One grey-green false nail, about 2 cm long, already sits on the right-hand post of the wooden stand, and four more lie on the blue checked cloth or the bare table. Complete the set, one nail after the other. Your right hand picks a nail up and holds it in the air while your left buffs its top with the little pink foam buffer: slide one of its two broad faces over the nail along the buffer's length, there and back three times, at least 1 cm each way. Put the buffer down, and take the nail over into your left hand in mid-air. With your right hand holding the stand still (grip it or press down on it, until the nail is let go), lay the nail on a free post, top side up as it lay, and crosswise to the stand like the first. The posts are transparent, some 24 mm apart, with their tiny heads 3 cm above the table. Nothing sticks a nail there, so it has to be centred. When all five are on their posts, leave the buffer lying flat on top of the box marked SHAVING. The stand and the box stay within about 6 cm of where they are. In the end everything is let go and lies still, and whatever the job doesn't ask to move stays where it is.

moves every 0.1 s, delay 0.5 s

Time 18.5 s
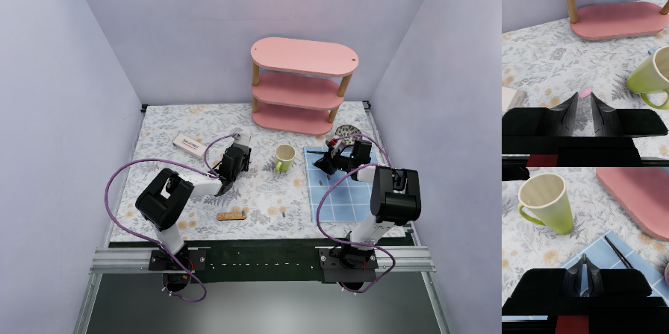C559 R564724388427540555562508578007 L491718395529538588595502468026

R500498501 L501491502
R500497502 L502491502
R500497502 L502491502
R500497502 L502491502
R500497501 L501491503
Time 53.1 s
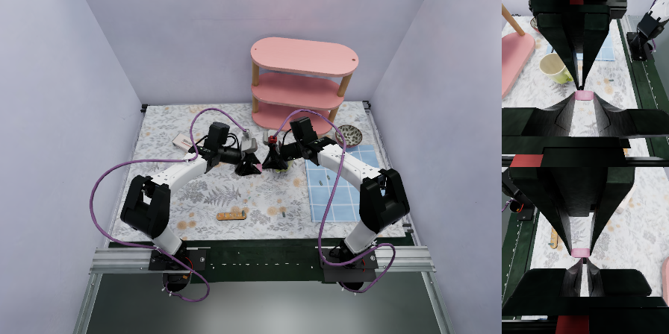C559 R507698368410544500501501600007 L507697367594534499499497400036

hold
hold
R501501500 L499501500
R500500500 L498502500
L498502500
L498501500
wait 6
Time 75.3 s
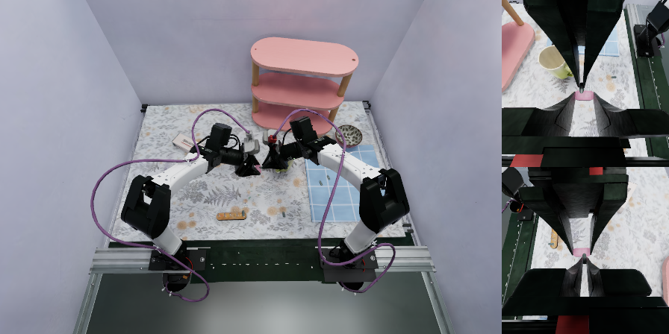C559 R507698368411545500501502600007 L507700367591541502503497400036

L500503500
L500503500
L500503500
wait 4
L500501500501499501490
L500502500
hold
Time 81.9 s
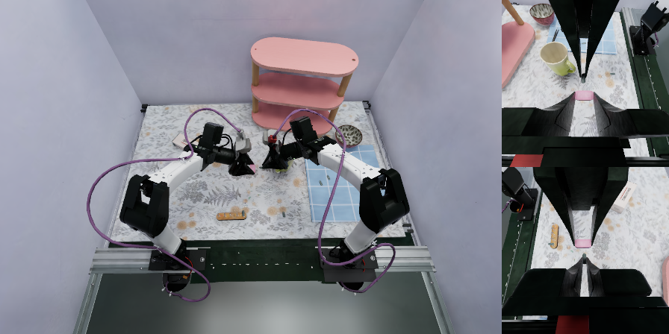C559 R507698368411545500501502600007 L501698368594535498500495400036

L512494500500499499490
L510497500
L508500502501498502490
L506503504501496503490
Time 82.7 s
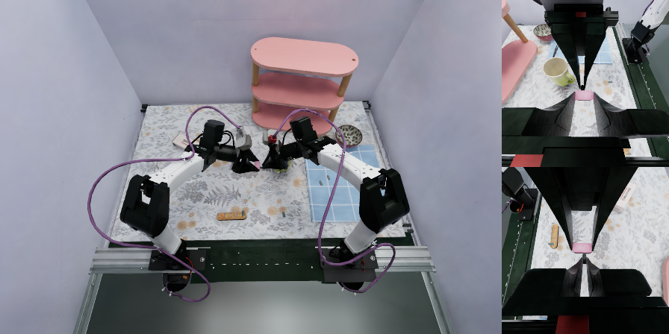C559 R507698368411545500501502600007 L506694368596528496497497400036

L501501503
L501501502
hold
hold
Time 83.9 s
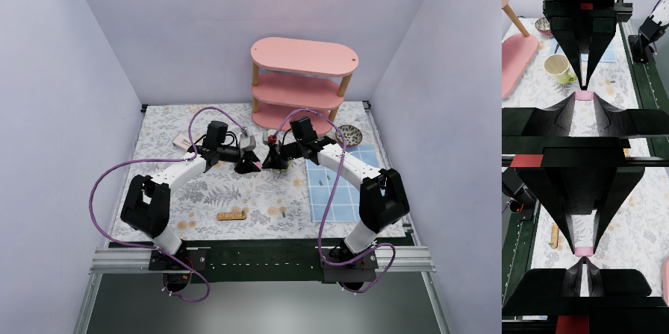C559 R507698368411545500501502600007 L507696369595533501502497400036

L499502499
L499502499
L499502499
L499502499
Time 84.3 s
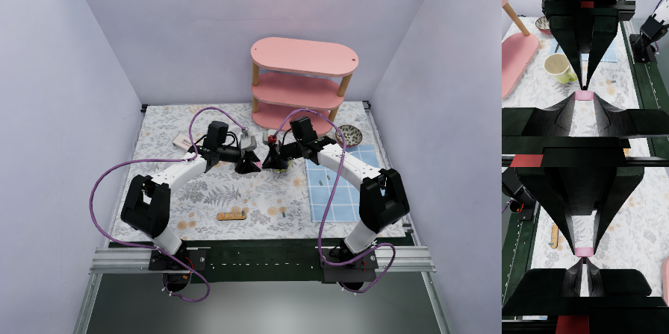C559 R507698368411545500501502600007 L507696369594533501502497400036

L499502499
hold
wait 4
L500501500
hold
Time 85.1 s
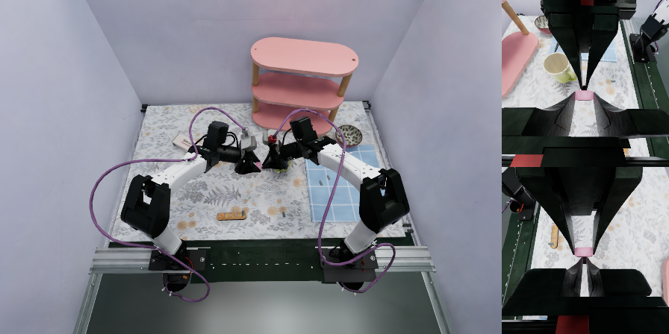C559 R507698368411545500501502600007 L507696369594534501502497400036

hold
hold
hold
L500502500500500501490
L500502500500499502490
L500502500
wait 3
L501501494500504500490
L502501488500507499490
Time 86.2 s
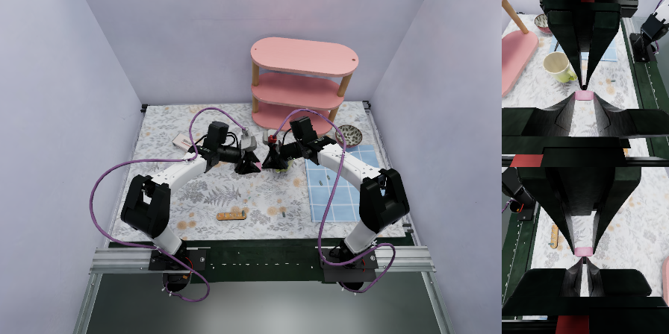C559 R507698368411545500501502600007 L507697369594535502503497400036

L502501486500508498490
L501500484498509498490
L501500487497507498490
L501500490496505498490
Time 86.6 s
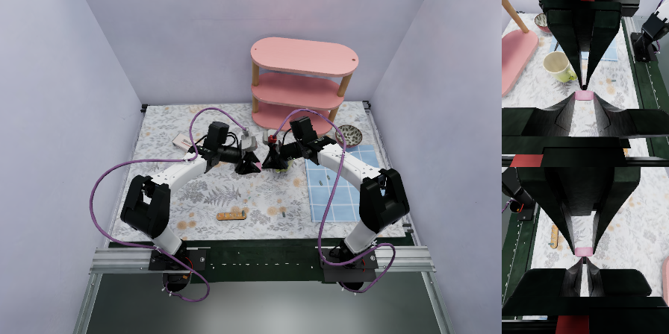C559 R507698368411545500501502600007 L507697369594535502503497400036

L501500501496498500490
L501500510496492501490
L501500517496487502490
L501500524497483503490
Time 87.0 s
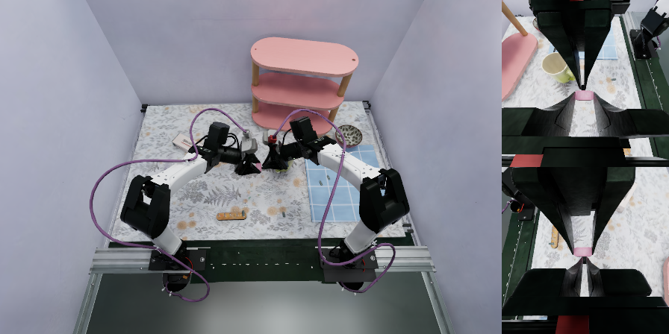C559 R507698368411545500501503600007 L507697367594535500499500400036

L501500522499485502490
L500500518499489501490
L499500509500496500490
L499500501500501499490
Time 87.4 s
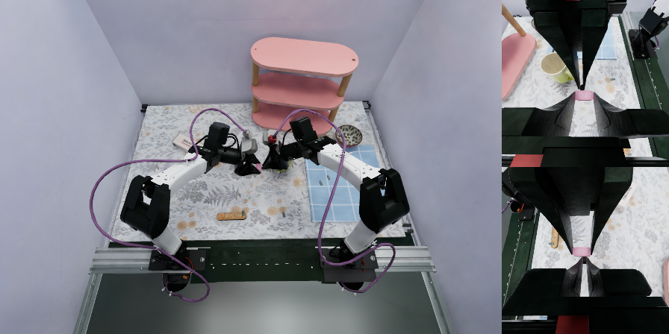C559 R507698368411545500501503600007 L507697367594535500500499400036

L499500491500507498490
L500500482500513496490
L500500478499515496490
L500500475497516495490
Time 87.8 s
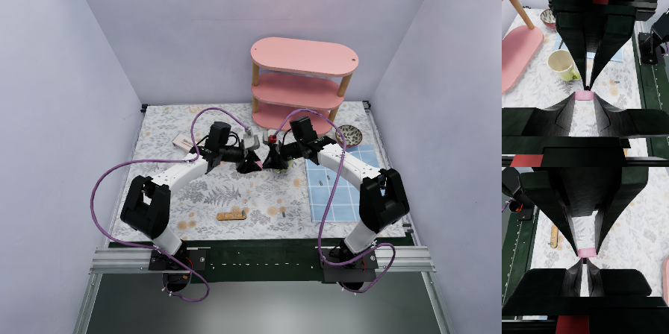C559 R507698368411545500501502600007 L508697371592538508510498401036

L499500481496512496490
L499500486496508497490
L499500497496501498490
L499500506496495500490
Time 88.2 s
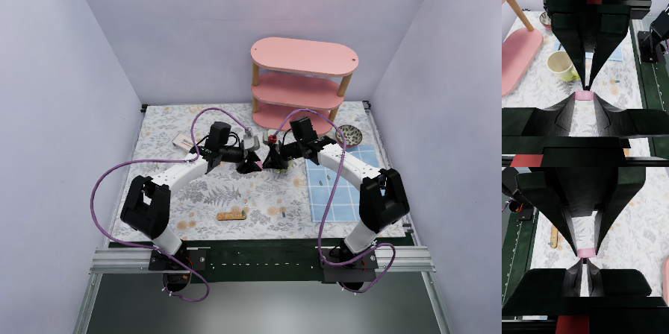C559 R507698368411545500501502600007 L508697370593537505506500400036

L499500515496489501490
L499500524496484502490
L499501524498484502490
L499501522499486502490
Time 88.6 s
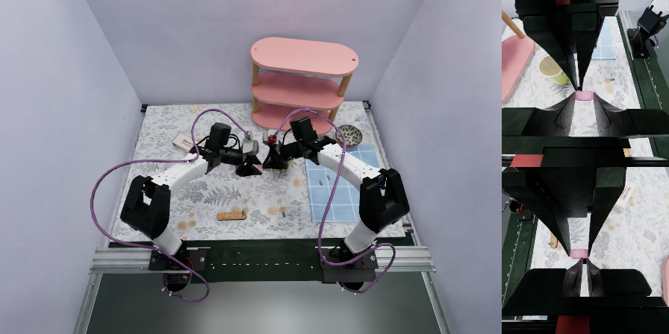C559 R507698368411545500501502600007 L508697366594535498497501400036

L499501515499491501490
L499501509499495500490
L499501498499503498490
L499501489500509497490
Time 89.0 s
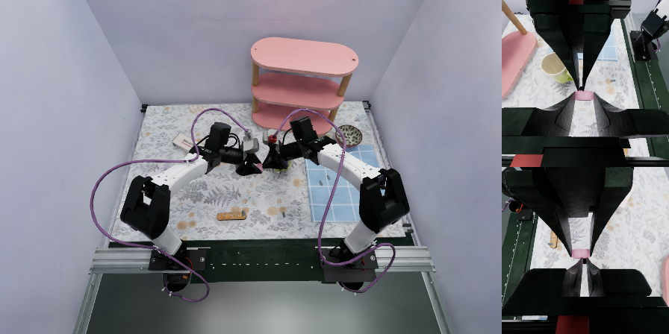C559 R507698368411545500501502600007 L508697369593537504505498400036

L499501482499514496490
L500501474498517495490
L499501478497514496490
L499501483496510497490
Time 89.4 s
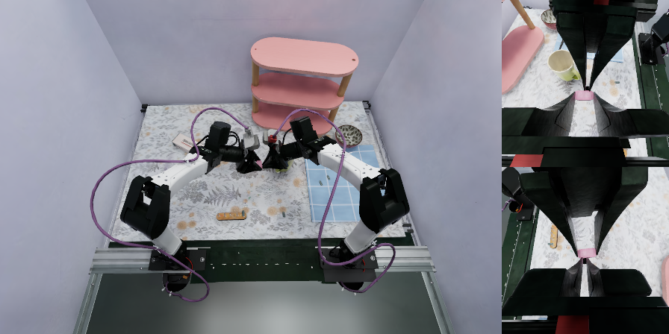C559 R507698368411545500501502600007 L508697371592537508510498401036

L499501492496504498490
L499501499495500499490
L499501509495493500490
L499501518496488501490
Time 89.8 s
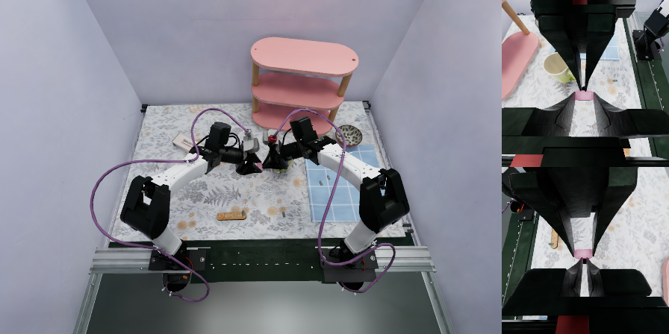C559 R507698368410544500501502600007 L508697368593536501501500400036

L499501522496485502490
L499501525498484502490
L499501520499488502490
L499501516500491501490
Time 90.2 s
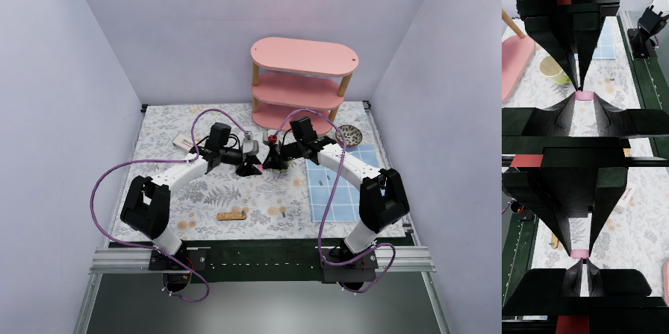C559 R507698368410544499501503600007 L508697366594535498498501400036

L499501505500499499490
L499500498500504498490
L499500495500505498490
L500500490499508497490
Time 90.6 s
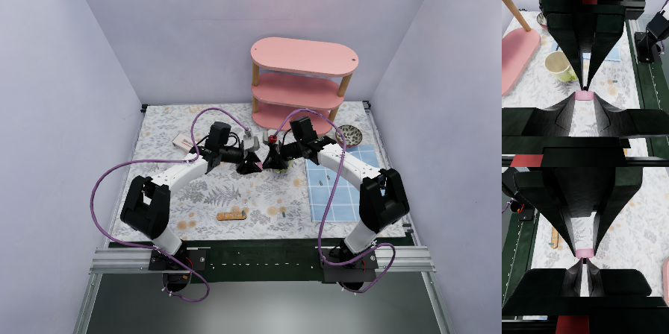C559 R507698368410545500501502600007 L508697370593537506507498400036

L500501487498509497490
L500501485497510497490
L500500484497511496490
L499500483497511496490
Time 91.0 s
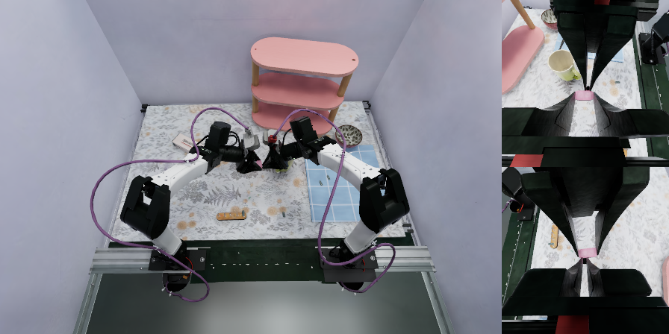C559 R507698368411545500501502600007 L508697371592538508509499400036

L499500486496509497490
L499500491496506497490
L499500495496503498490
L499500496496502498490
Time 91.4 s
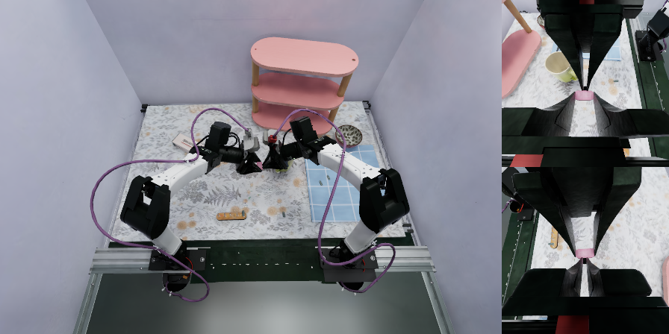C559 R507698368411545500501502600007 L508697369593537504504500400036

L499500497496502498490
L499500497496502498490
L499500497496502498490
L499500497496502498490
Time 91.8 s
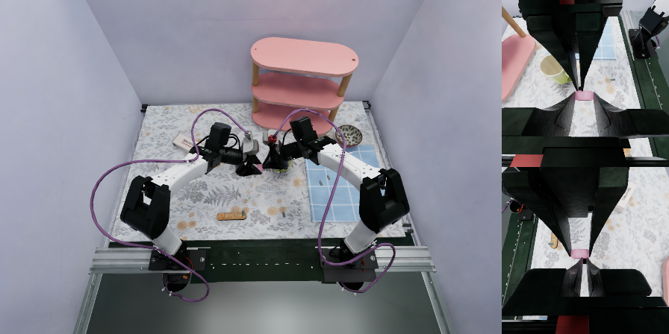C559 R507698368411545500501502600007 L508697366593536499499501400036

L499500497496502498490
L499500497496501498490
L499501499497501499490
hold
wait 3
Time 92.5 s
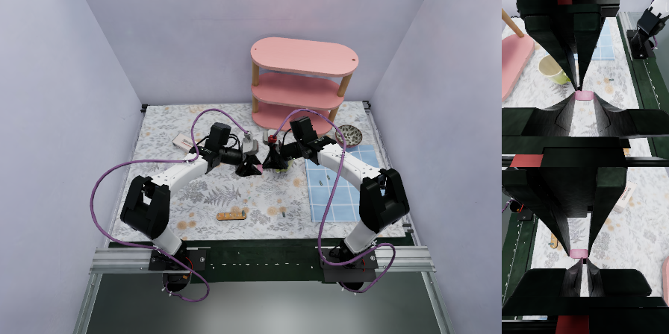C559 R507698368411545500501502600007 L508697366594535498498499400036

hold
L499498501
L498495501
L492490501
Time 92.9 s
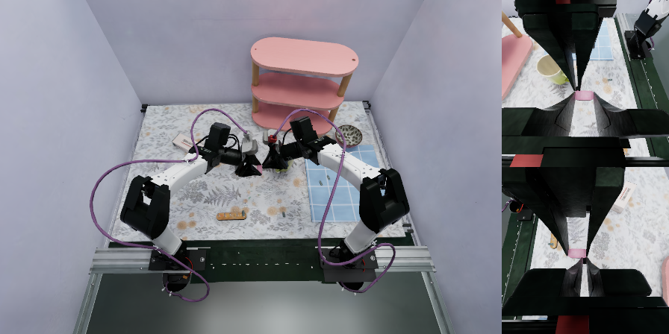C559 R507698368410544500501502600007 L508697365594534496497498400036

L486485501
L482485501
L480485500
L478495500504500499490
L477504500506498498490
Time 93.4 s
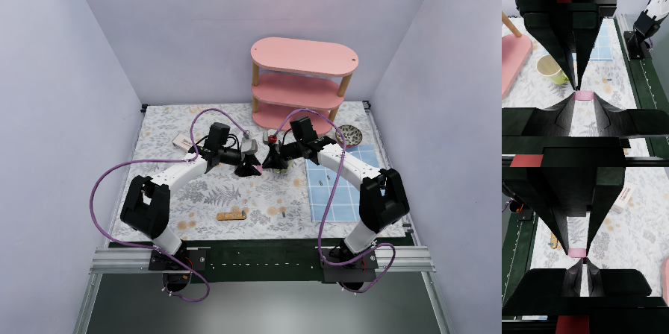C559 R507698368410544500501502600007 L507697365594534496497497400036

L482518502507494498490
L488532501506490499490
L496531505507489499490
L501529513509485500490
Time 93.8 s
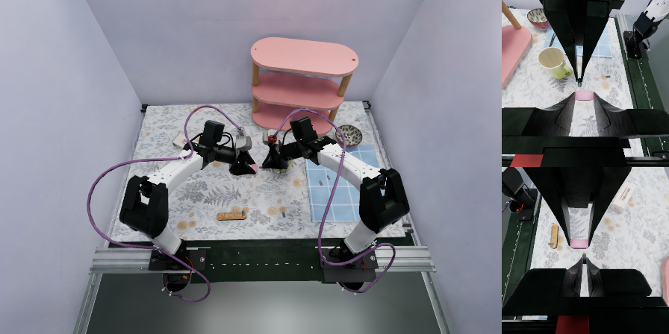C559 R507698368410544500501502600007 L502696367593536496499492400036

L503527520511481500490
L504524520511482500490
L505527520510481500490
L506528522510481500490
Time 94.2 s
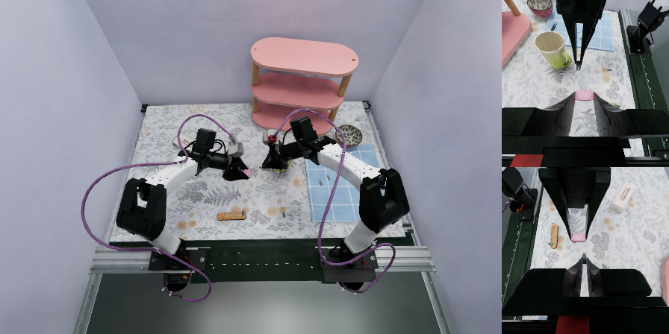C559 R507698368410544500501502600007 L495705365593536500504489401036

L505529520509483500490
L504525518508485500490
L503514519509489499490
L503507518510492498490
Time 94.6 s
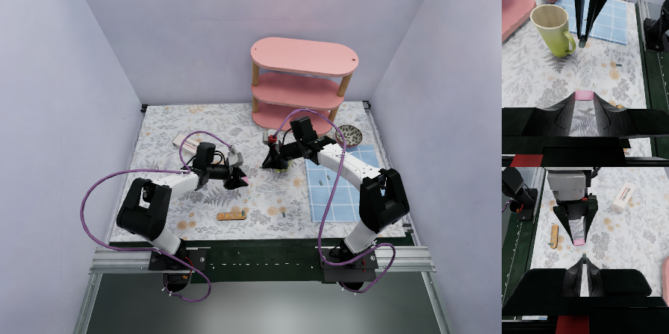C559 R507698368410544500501502600007 L495718365592537514519491402036

L503503514509494498490
L502503510508495499490
L502500508507496500490
L502498508506496500490
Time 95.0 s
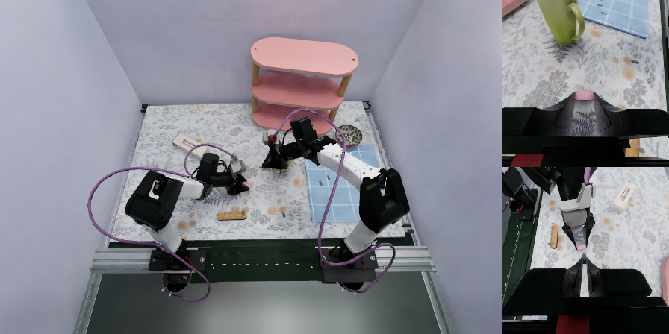C559 R507698368410544500501502600007 L495730367589539524530492405036

L502497507505497500523
L502498506505497500523
L501498505504497500520
L501498505504497500500
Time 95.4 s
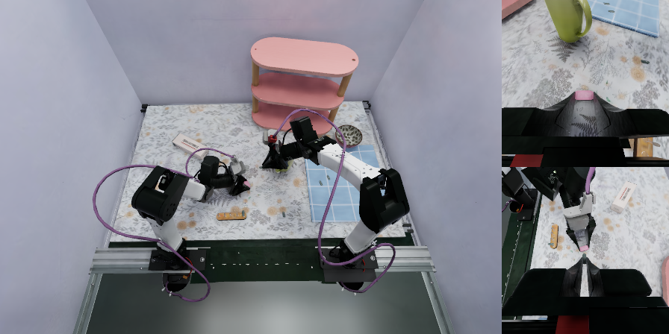C559 R507698368410544500501502600007 L495732368589537527532494405036

L501498505504497500500
L501498505504497500500
L501498505504497500500
L499491504504497501500
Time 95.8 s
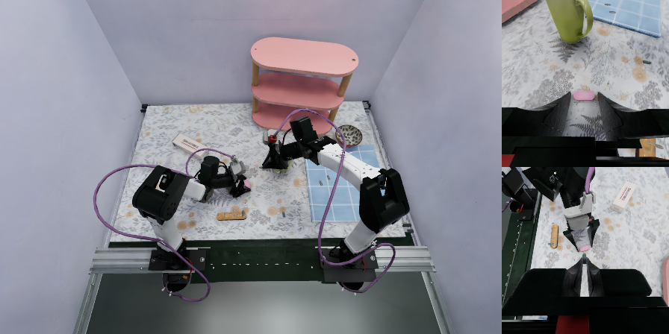C559 R507698368410545500501502600007 L495732369589536528532495405057

L497484504504497501500
L495469504504500500495
L494453503504502500495
L499438503504508500478
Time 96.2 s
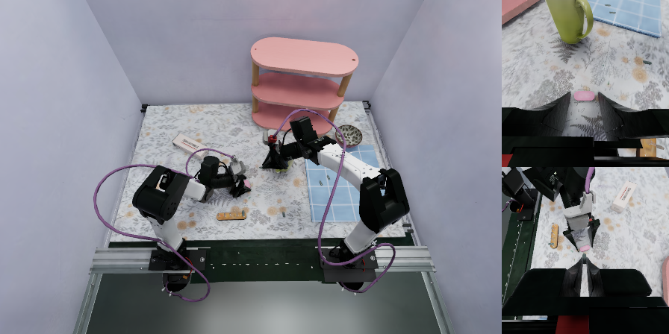C559 R507698368410545500501502600007 L495732369589536528532496405058

L503428503504514500481
L509428498502519501475
L510435490499522502487
L511445483497521503491
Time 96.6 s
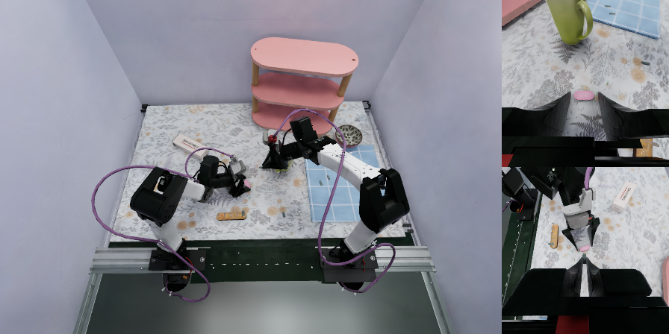C559 R507698368411545500501502600007 L495729369589537529532495406056

L512450480496520502500
L513462479496516502500
L515471481496514502500
L514490483496510502500
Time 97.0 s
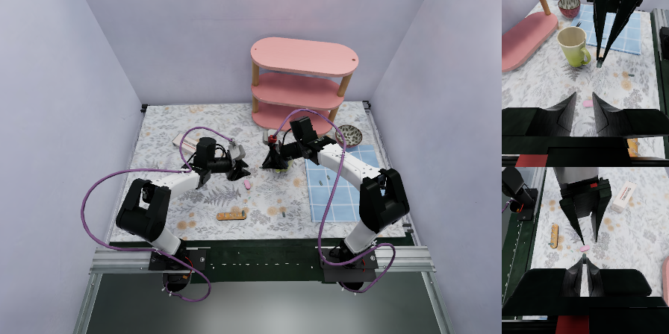C559 R507698368410545500501502600007 L498704373592533519520501402024

L511503486496507502500
L508509489498504501500
L507506493
L507508494
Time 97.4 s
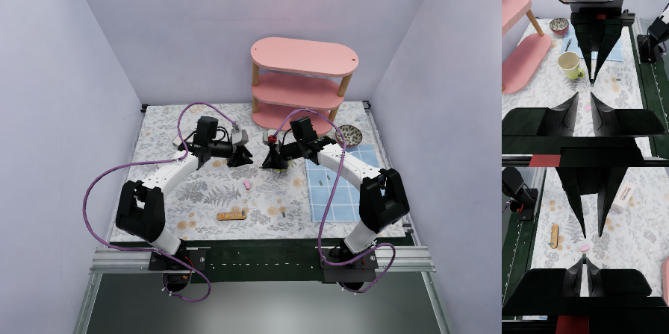C559 R507698368410545500501502600007 L501690373594533508508502400024

L507509496
L506509497
L505506498
L504503498
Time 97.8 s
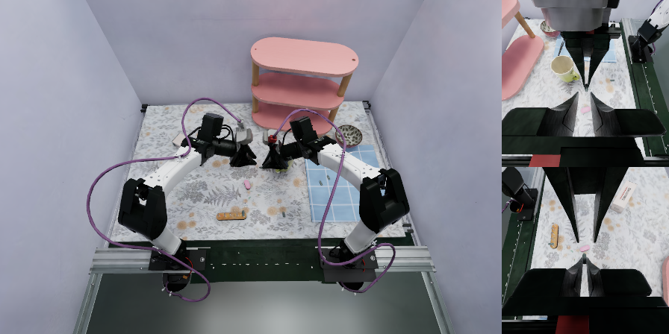C559 R507698368410545500501502600007 L504689370594535501502498400024

L503502498
L503502498
L503502497
L503502497
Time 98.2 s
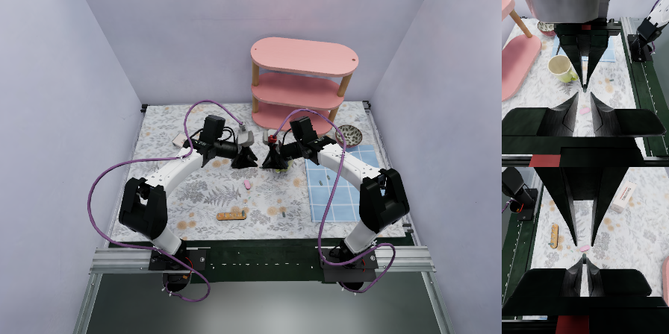C559 R507698368410545500501502600007 L504691369594535500501498400024

L503502497
L503503497
L503503497
L502502498
L502501499
L502501499
L502501499
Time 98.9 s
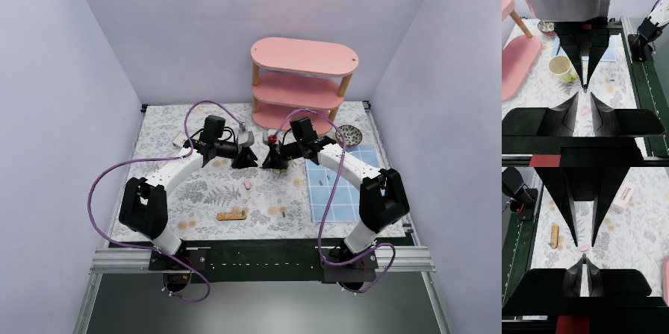C559 R507698368410545500501502600007 L505691369594535500501498400024

L502501499
L502501499
L501501499
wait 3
L501504500
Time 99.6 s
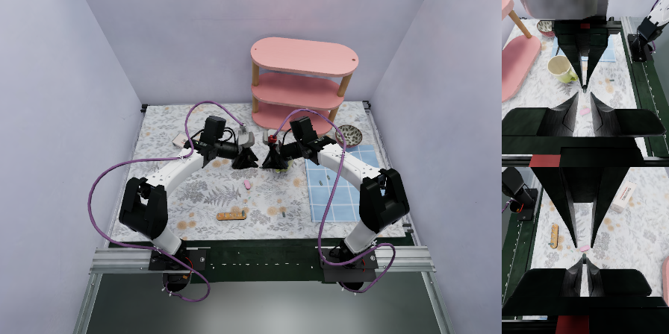C559 R507698368411545500501502600007 L505691369594535500501499400024

L502506500
L503509500
L504509501
L505509502
L505507503
L504507503
L504506503
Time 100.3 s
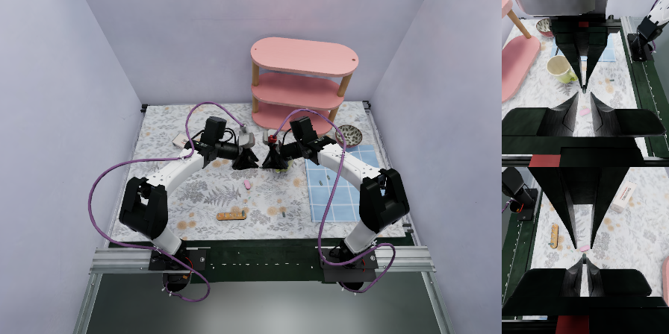C559 R507698368410545500501502600007 L505692369594535500500499400024

L502506503
L501506503
L500505503
L500505503
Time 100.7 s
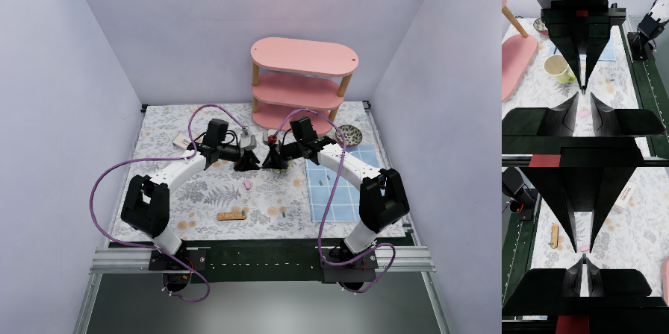C559 R507698368410545500501502600007 L507695368594534499499498400024

L500503503
L500503503
L500502502
L500502502
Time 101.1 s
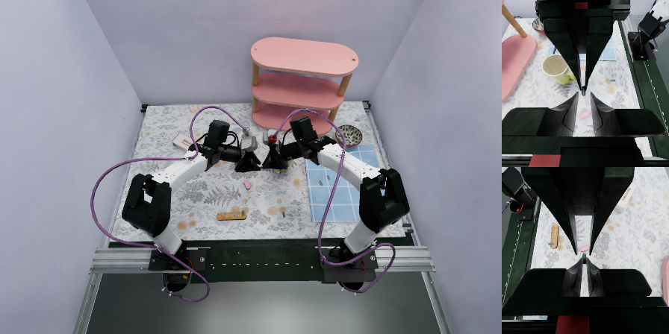C559 R507698368410545500501502600007 L507696368594534498499499400024

L500502502
L500502502
L499502502
L500502502
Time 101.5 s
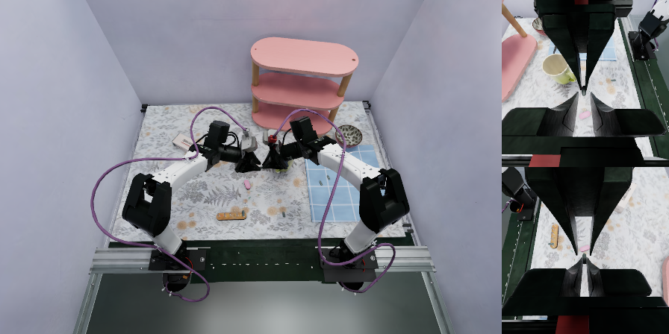C559 R507698368410545500501502600007 L507697369594534499499499400024

L499502502
L499502502
L499502502
L500502502
L500502502
L499502502
L499502502
L499502502
L499502502
L500501502
L500501502
L500501502
L500501502
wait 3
L500500501500500500482
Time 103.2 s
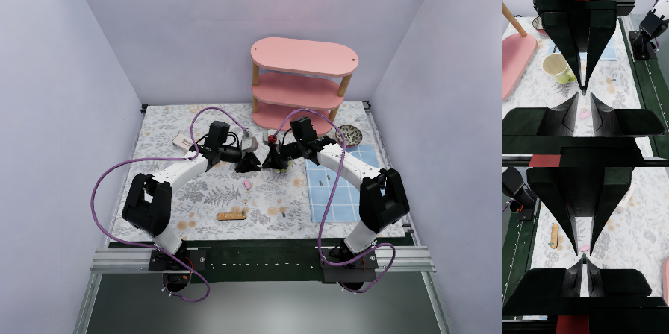C559 R507698368410545500501502600007 L507697369594534499499499400024

L500499500500500500482
L500499500500500500488
hold
hold
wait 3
